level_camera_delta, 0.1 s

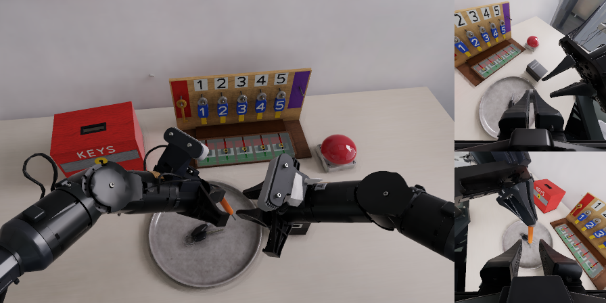R 36 487 261, -75 60 29, 30 -9 95, 32. L -20 475 277, 61 69 39, 70 -23 -68, 6. Camera 698, 0 79 61, 100 0 0

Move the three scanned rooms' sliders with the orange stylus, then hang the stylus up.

R502504502500501499499 L500499501500500500494
